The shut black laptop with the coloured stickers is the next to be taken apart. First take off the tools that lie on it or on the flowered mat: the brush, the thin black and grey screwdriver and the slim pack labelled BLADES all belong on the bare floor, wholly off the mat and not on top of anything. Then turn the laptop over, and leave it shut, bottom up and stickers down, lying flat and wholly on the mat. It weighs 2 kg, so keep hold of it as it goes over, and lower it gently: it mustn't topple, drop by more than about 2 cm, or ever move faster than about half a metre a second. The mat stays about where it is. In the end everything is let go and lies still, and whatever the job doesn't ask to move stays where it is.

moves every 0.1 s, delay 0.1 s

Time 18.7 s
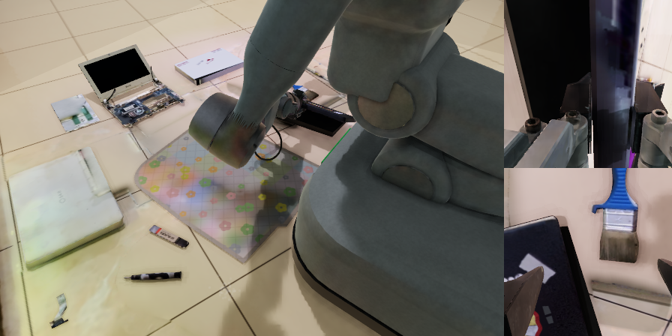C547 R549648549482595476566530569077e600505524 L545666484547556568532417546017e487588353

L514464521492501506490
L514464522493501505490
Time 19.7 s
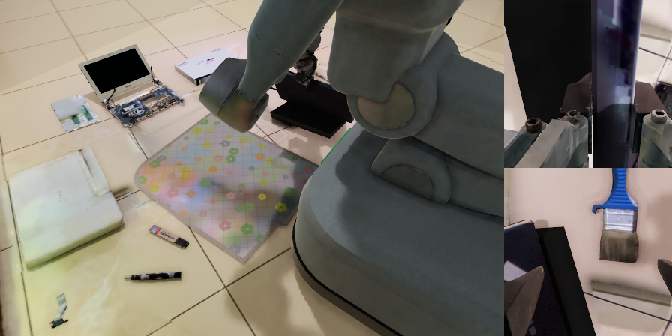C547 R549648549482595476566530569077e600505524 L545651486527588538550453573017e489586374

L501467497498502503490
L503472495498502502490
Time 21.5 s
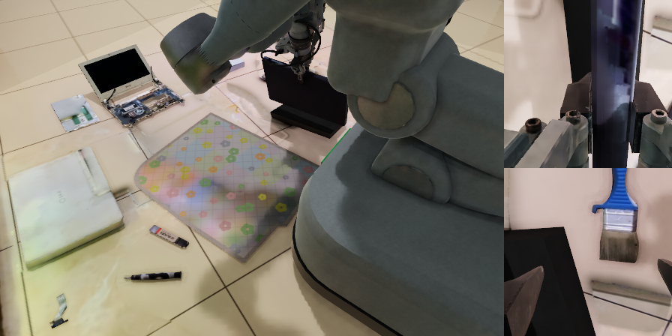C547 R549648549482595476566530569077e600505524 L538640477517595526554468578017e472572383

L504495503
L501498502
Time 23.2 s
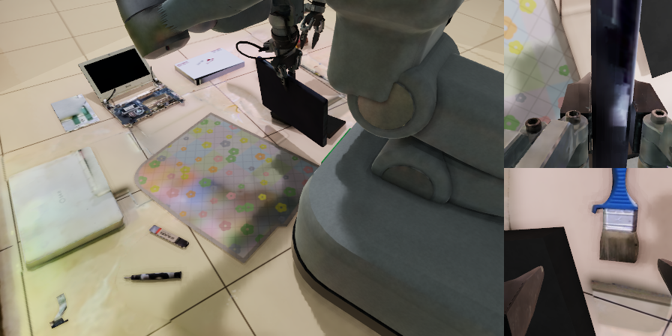C547 R549648549482595476566530569077e600505524 L524637460514598511580482558017e456554381

L478504473497512504490
L477503474497512504490e484475492
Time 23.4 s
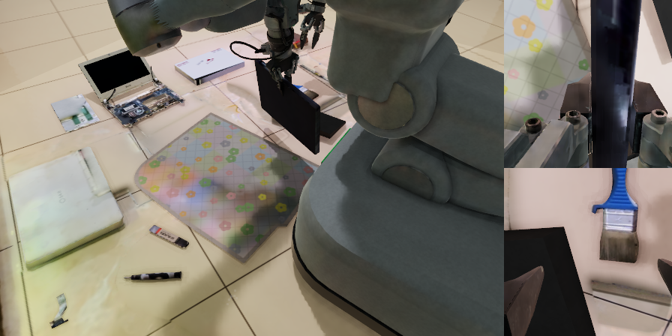C547 R549648549482595476566530569077e600505524 L520637455513599508585485550017e454551379

L477503474497513504490e484471494
L475504474497513505490
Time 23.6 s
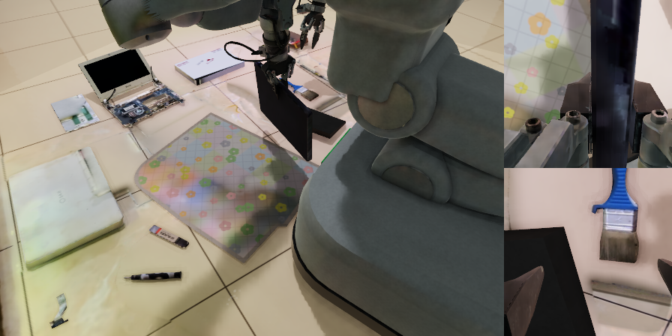C547 R549648549482595476566530569077e600505524 L517637450512599506590487542017e451547377

L474505473498513505490
L475505473498514505490e488473492
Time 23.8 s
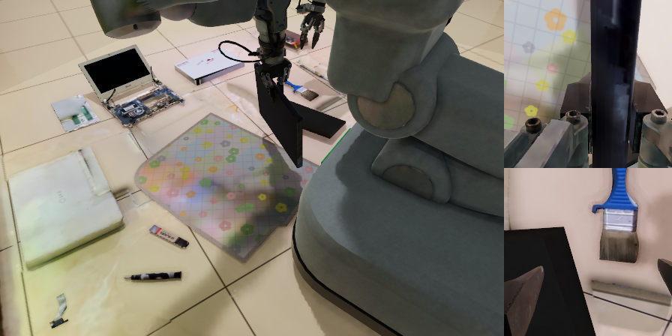C547 R549648549482595476566530569077e600505524 L513638445510599504594489533017e448542375

L477505473498515505490e488469496
L474505474498516506490
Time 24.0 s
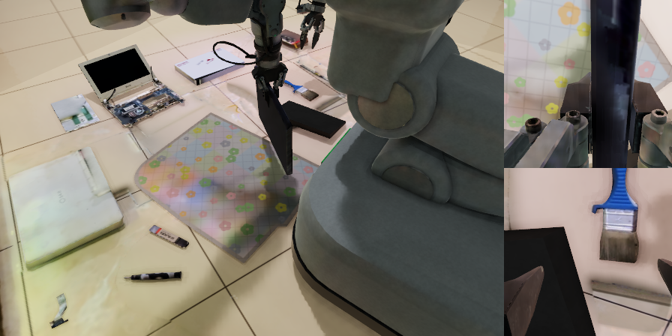C547 R549648549482595476566530569077e600505524 L510638441508600503597491522017e446537374

L471506474498516506490
L473506477498516505490e492471496
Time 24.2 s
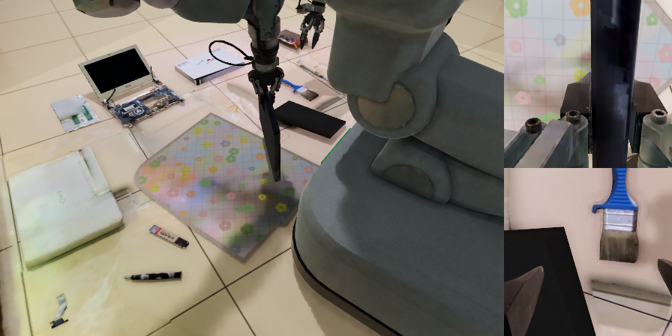C547 R549648549482595476566530569077e600505524 L506639436505600502599495509017e444533372

L475506478499516505490e492453510
L473505480499517506490
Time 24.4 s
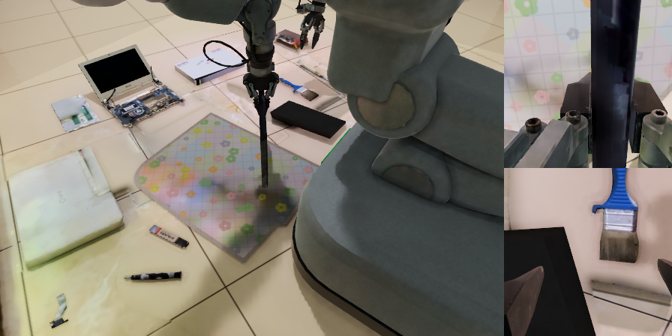C547 R549648549482595476566530569077e600505524 L503639433504600501600496497017e443527372

L469506482499516507490
L470506486499516506490e501459515
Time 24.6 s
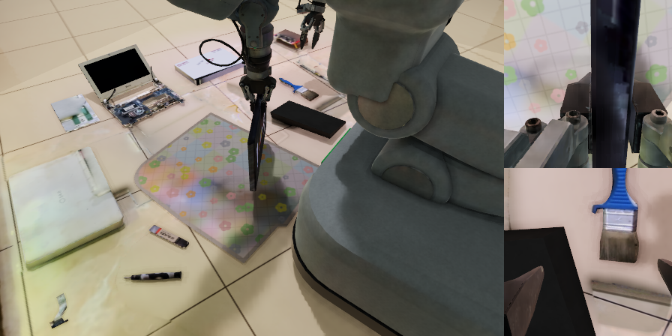C547 R549648549482595476566530569077e600505524 L500640429501600501599499484017e442519375

L471505488500516505490e503462515
L500500500500500500490
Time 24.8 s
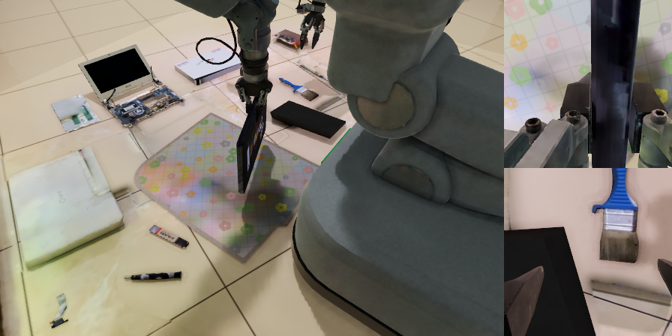C547 R549648549482595476566530569077e600505524 L498641428501600502596500473017e442515377

L500500500500500500490
L494500499
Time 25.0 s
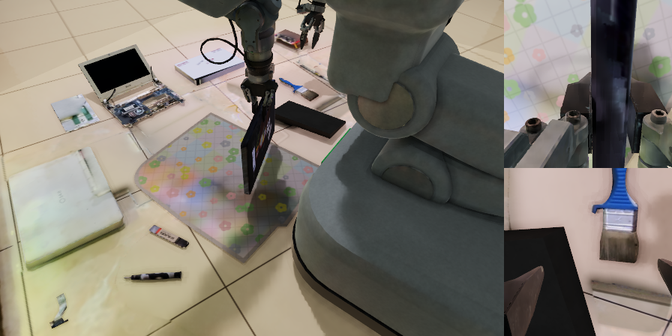C547 R549648549482595476566530569077e600505524 L503641428505600503596496471017e442514378

L490500503500499504490
L493501504500498503490
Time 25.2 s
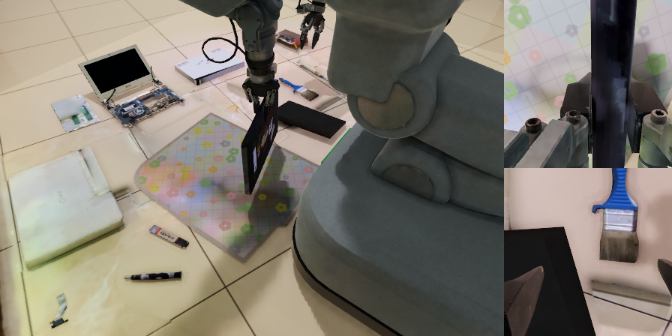C547 R549648549482595476566530569077e600505524 L503640428504600503595497469017e442514378

L494502502e501494505
L490503501e501494503
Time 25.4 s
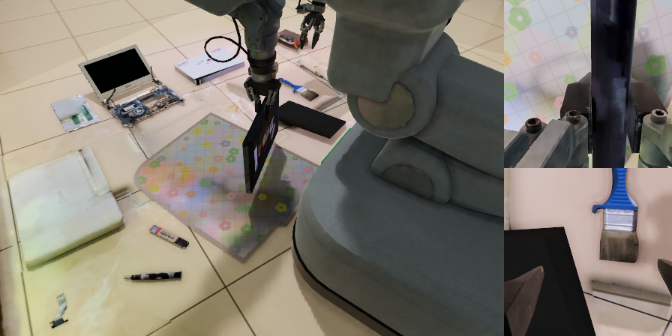C547 R549648549482595476566530569077e600505524 L505640429504600503595497469017e443514379

L489503500
L489503499
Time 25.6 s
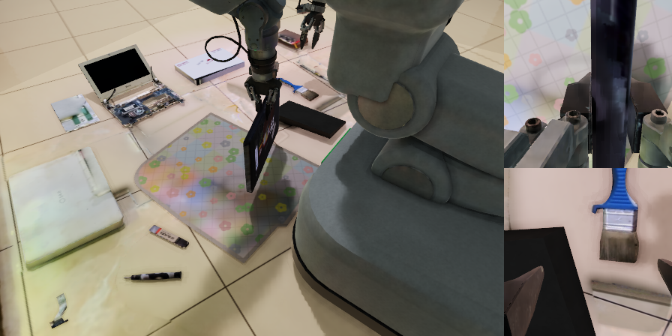C547 R549648549482595476566530569077e600505524 L505640429504600503595497469017e443513380

L489503499
L490502500
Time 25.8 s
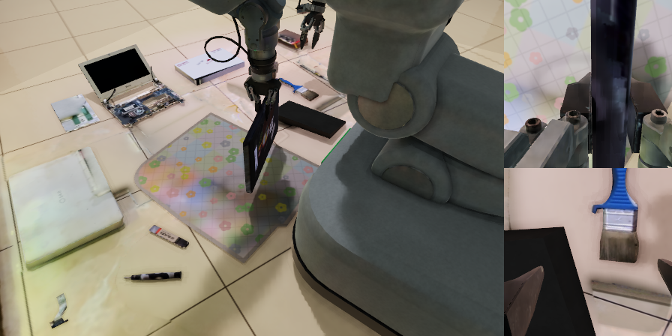C547 R549648549482595476566530569077e600505524 L504640429504600503595497470017e443513380

L494501500
L497500501
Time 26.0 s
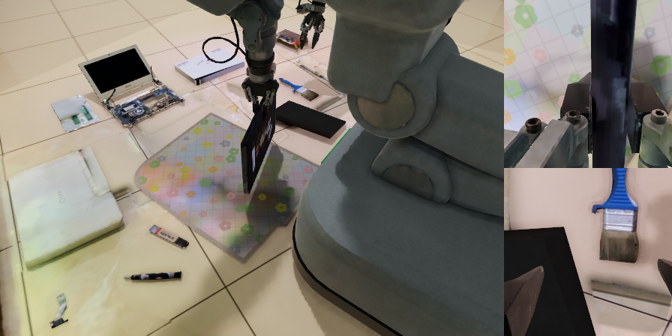C547 R549648549482595476566530569077e600505524 L502641429503600503596498471017e443513380

hold
hold
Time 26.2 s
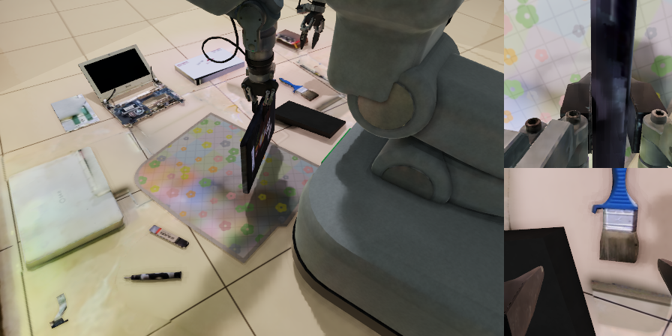C547 R549648549482595476566530569077e600505524 L502641429502600503596498471017e443513380

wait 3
L498501500500501500490
L496501500500502501490
L492501499501503503490e505481515
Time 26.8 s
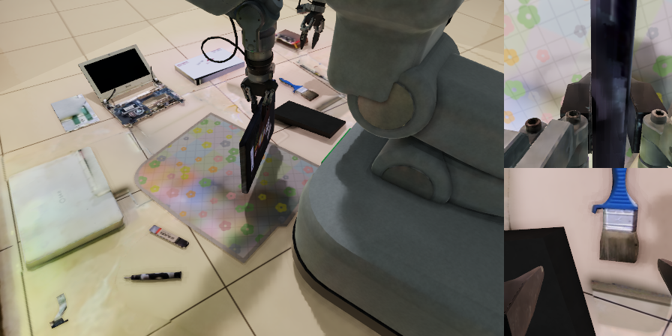C547 R549648549482595476566530569077e600505524 L501641429502600503595499470017e443512380

L490501499501504504490e507474521
L486501500501506505490
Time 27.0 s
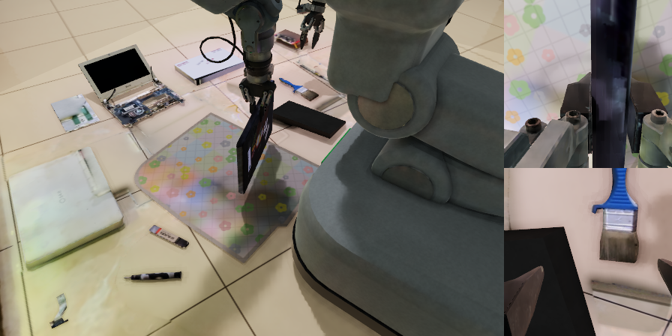C547 R549648549482595476566530569077e600505524 L500641429500600504595501468017e444509383

L483502500500506506490
L482503501501507506490e509480518
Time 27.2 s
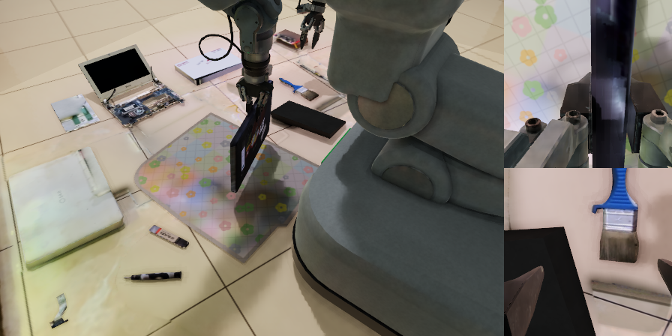C547 R549648549482595476566530569077e600505524 L497641429497600504593505464017e445505386

L480503503501509506490e511477521
L477502505501509506490
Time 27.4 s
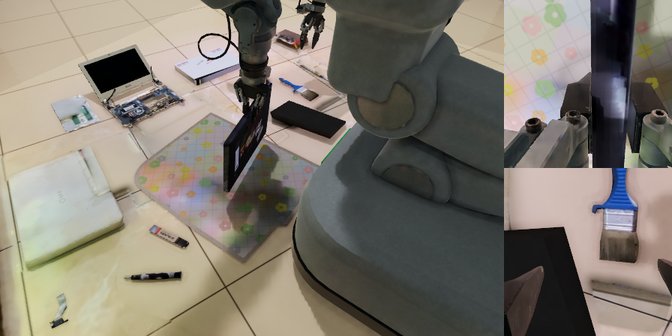C547 R549648549482595476566530569077e600505524 L494642430494600505591508459017e447502389

L475502506502509506490
L478502507502509505490e507487510
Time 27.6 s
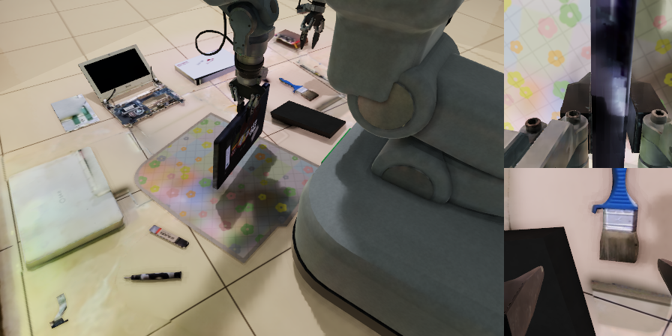C547 R549648549482595476566530569077e600505524 L490642431490599507588512453017e448499391

L479502507501509505490e508487512
L478502507502510505490
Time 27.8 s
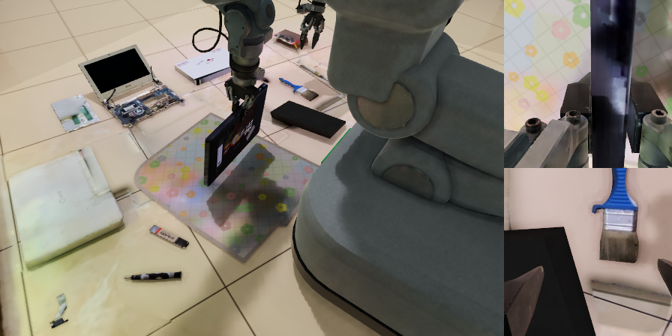C547 R549648549482595476566530569077e600505524 L486643432488599509584515448017e449497393

L476502509502510505490
L478502509502510505490
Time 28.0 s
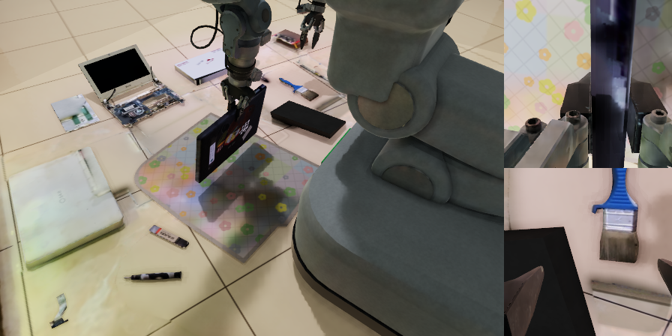C547 R549648549482595476566530569077e600505524 L483643433486598511579518442017e450495394

L479502510502510504490
L479502510502510504490
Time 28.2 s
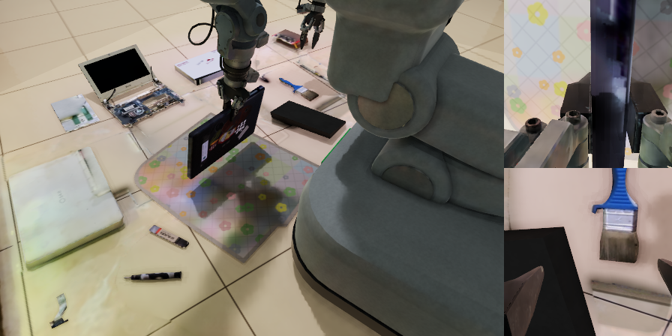C547 R549648549482595476566530569077e600505524 L479644435485598514574521436017e451494395

L478501510502510504490
L478501510502510504490
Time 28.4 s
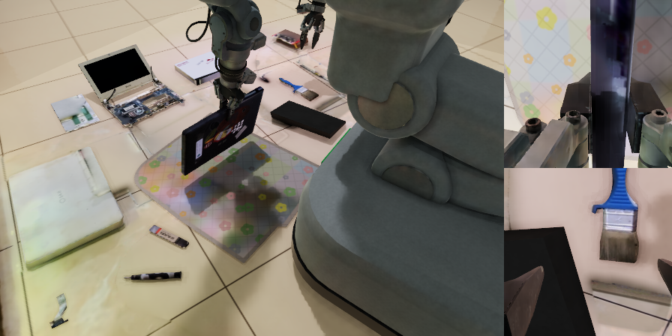C547 R549648549482595476566530569077e600505524 L476645436484597516569522431017e452493396

L479501510502510504490e497499495
L479501510502511504490e495501492
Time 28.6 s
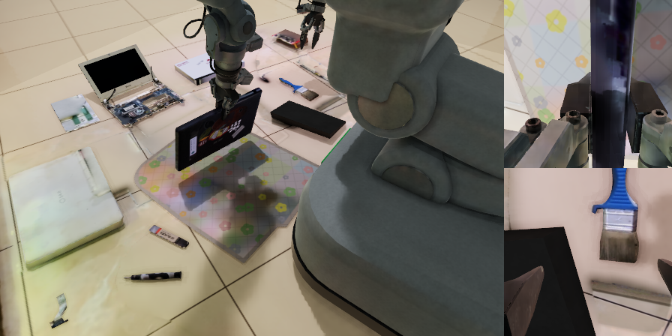C547 R549648549482595476566530569077e600505524 L473645438484597518563524426017e452492396

L480501510502510503490
L483502510502510502490
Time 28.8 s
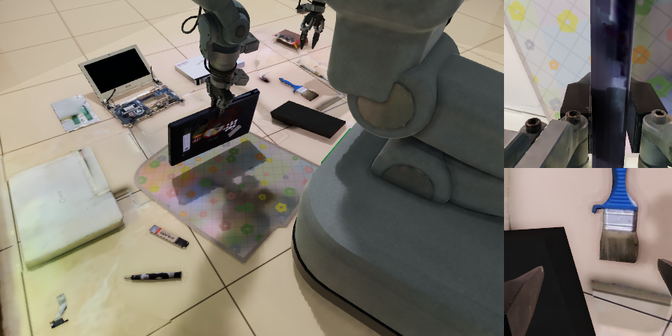C547 R549648549482595476566530569077e600505524 L470645440484596521556526421017e451492395

L482501509502510503490e496501493
L484499508502506503490e493504488
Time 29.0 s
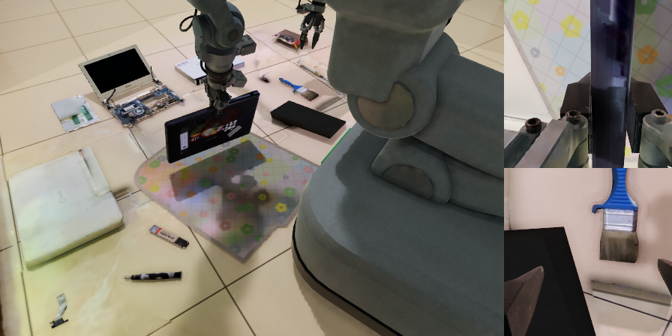C547 R549648549482595476566530569077e600505524 L469646441485596523549527417017e451492394

L486500508502504502490
L492501508502507501490
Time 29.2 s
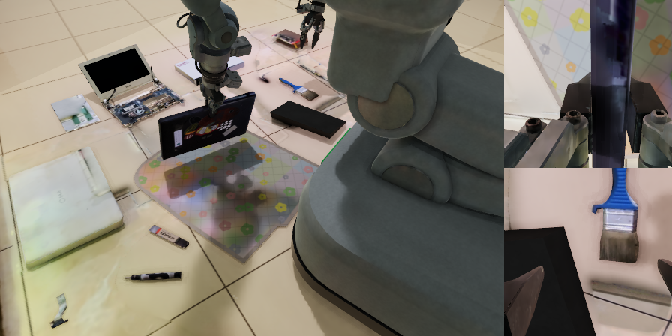C547 R549648549482595476566530569077e600505524 L465646442484596524546529416017e450493393

L491500508502507501490
L486500506501506502490e494504489
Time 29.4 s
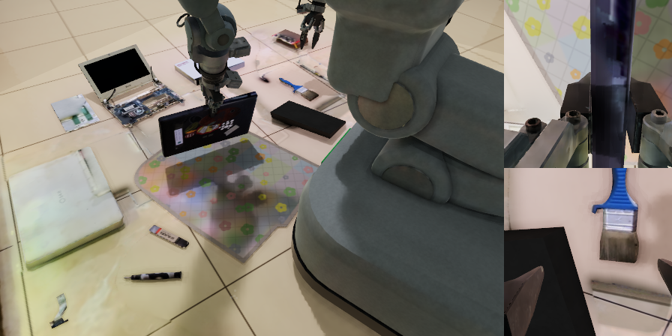C547 R549648549482595476566530569077e600505524 L466646443487596526542529414017e450493392

L484499508502506503490e492506485
L487499510502504502490
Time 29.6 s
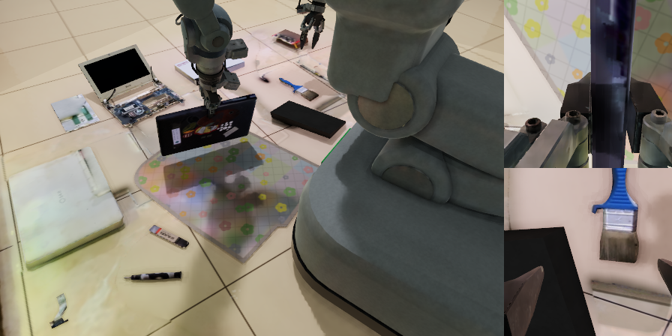C547 R549648549482595476566530569077e600505524 L464647443487596526537529412017e449493391

L493499509502505501490
L495499508502505501490e496504492
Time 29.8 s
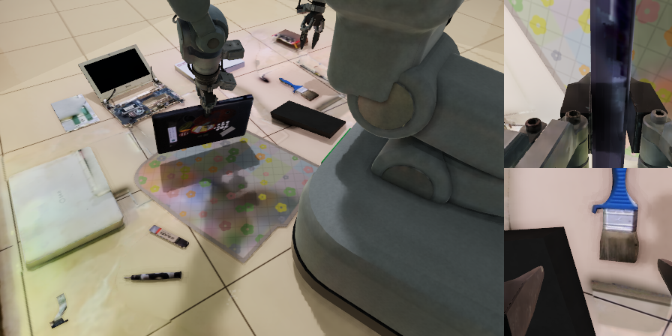C547 R549648549482595476566530569077e600505524 L462647444488595527534530411017e448494389

L492498506501502502490e495504491
L492498505
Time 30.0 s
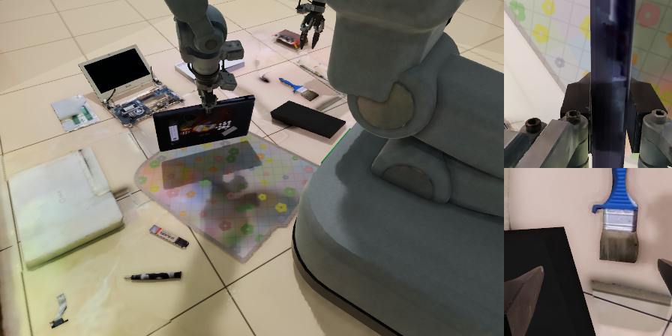C547 R549648549482595476566530569077e600505524 L462647444488595528531530410017e448494388

L496498506
L498498507
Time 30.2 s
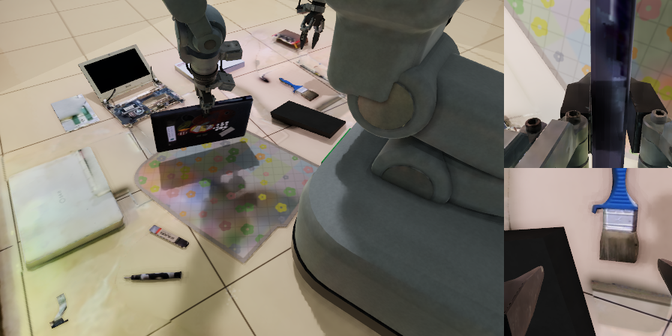C547 R549648549482595476566530569077e600505524 L461647444488595527532530410017e447495387

L497499506
L497499506
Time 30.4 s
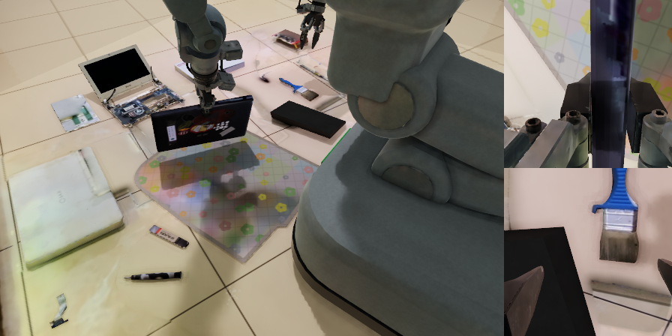C547 R549648549482595476566530569077e600505524 L461647444488595528532530410017e447495387

L497498505
L498499503
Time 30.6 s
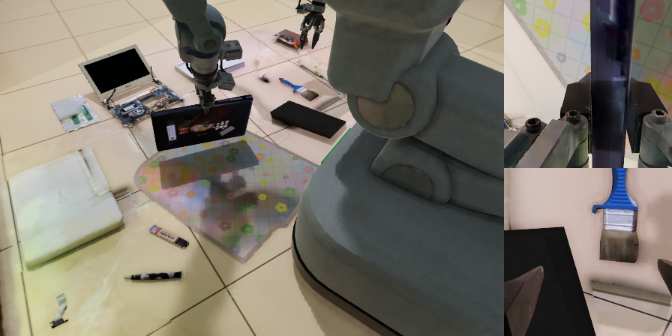C547 R549648549482595476566530569077e600505524 L461647445487595528531531410017e447495387

L499499502
hold
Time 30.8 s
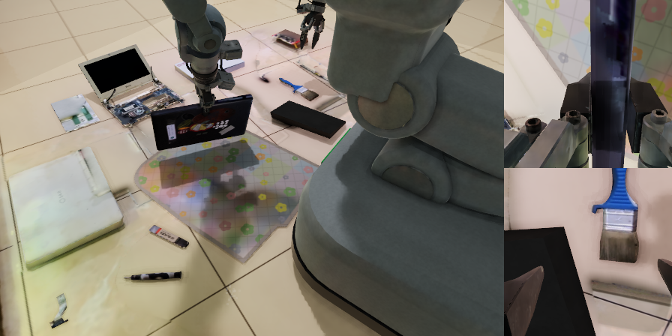C547 R549648549482595476566530569077e600505524 L461647445487595528531531410017e447495387

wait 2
L500502499501501500490
L501504498
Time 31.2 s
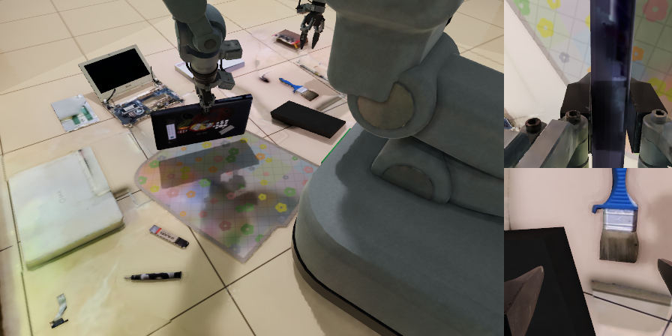C547 R549648549482595476566530569077e600505524 L461647446487595529531532410017e447495387

L503509494503500500490
L505513490504500500490e492518485
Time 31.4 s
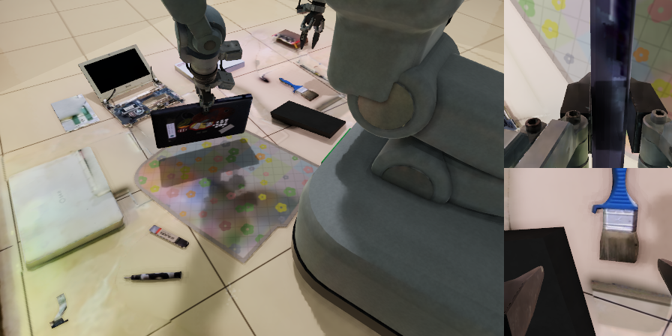C547 R549648549482595476566530569077e600505524 L461647446487594531530534411017e446496386

L506517485505501500490e490524481
L509519484506501500490
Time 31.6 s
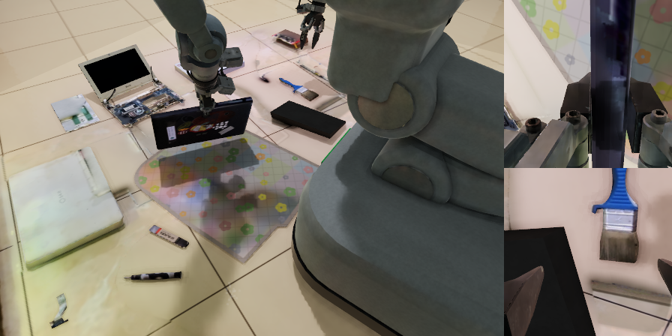C547 R549648549482595476566530569077e600505524 L461650445486593535530538412017e445500384

L511519483510501502490
L511520479512500503490
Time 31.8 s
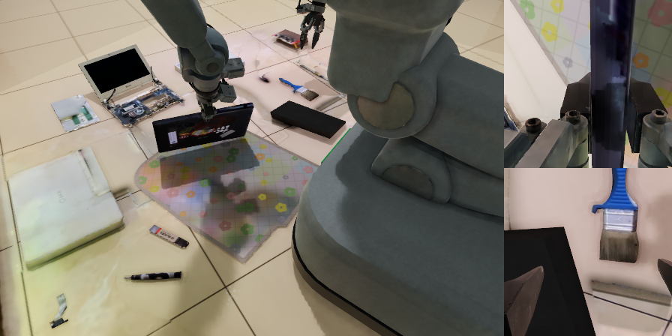C547 R549648549482595476566530569077e600505524 L462653443485590541528544415017e443505380

L512521475512500503490
L514520474513501504490
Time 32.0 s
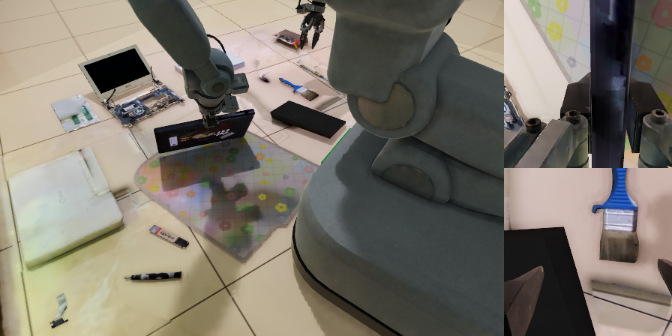C547 R549648549482595476566530569077e600505524 L462656440482585550527553420017e442512375

L514519476515501504490
L513519477516500504490
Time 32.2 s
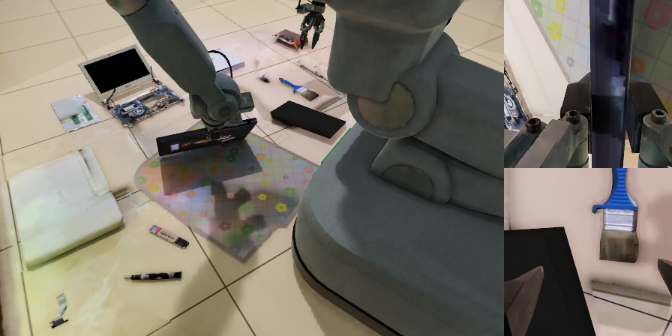C547 R549648549482595476566530569077e600505524 L464659436480578559524562426017e441521369

L511520478516500505490e509550480
L510520480516500505490e513550483
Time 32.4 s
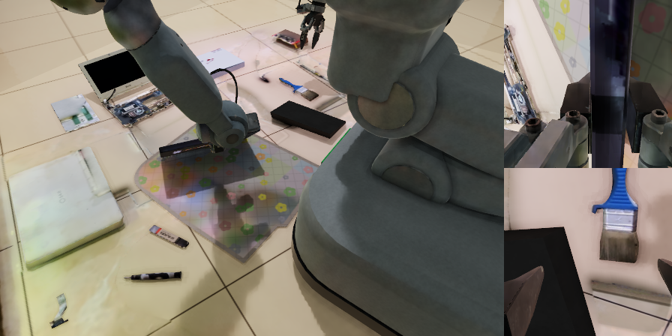C547 R549648549482595476566530569077e600505524 L466663432477569568522572434017e442531364

L509520482515501505490
L509520483514501505490
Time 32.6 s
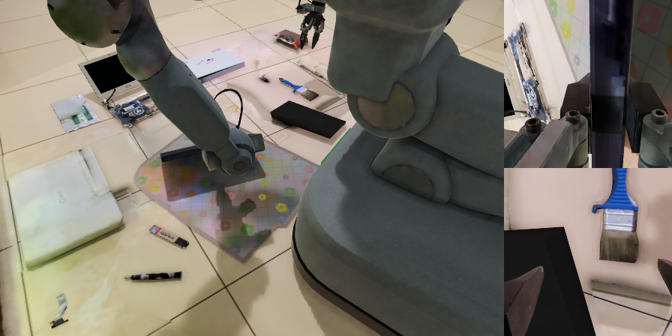C547 R549648549482595476566530569077e600505524 L467666429474560576519580443017e445541361

L507518487513500504490
L507517489511500503490
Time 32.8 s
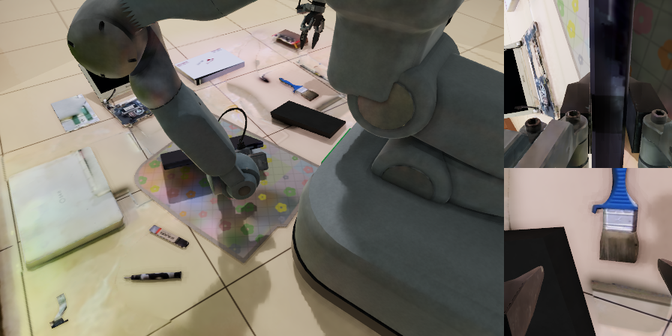C547 R549648549482595476566530569077e600505524 L468670426472551581516586452017e449550357

L506514491509501503490
L506512493508501503490
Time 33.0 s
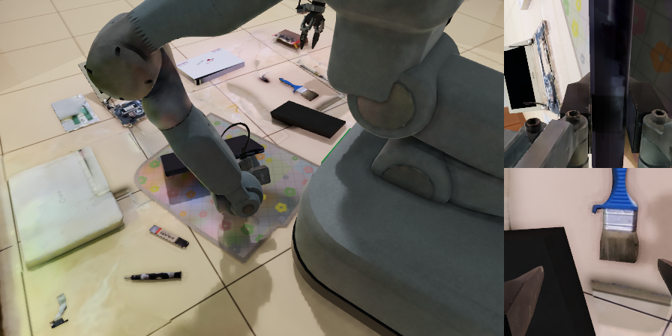C547 R549648549482595476566530569077e600505524 L468672424471544585514590459017e453557355

L506511494504500501514e513517488
L505510495499500500510e505507489
